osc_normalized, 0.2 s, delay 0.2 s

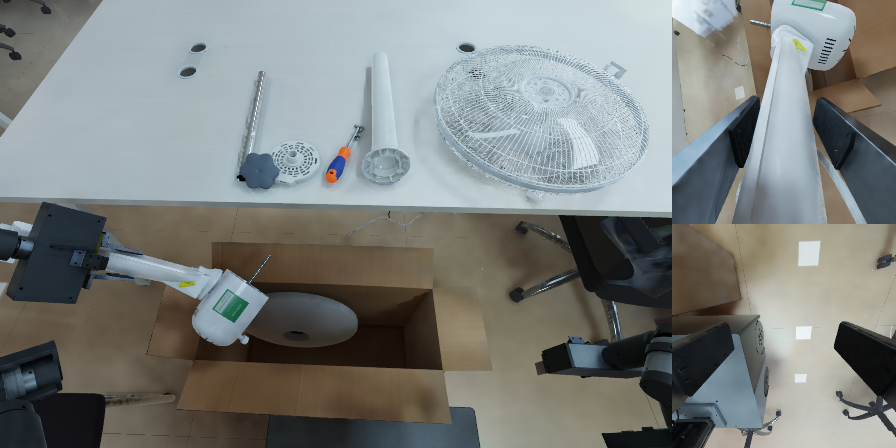R 288 -410 527, -2 0 -100, -2 -100 0, 86. L 426 506 729, 21 -49 -84, -91 21 -35, 44. Camera 179 80 1331, 51 3 -86, 4 -100 -1

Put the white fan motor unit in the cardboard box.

[0.000, 0.000, 0.000, 0.000, 0.000, 0.000, -1.00, 0.026, -0.043, -0.055, 0.054, -0.029, -0.052, 1.00]
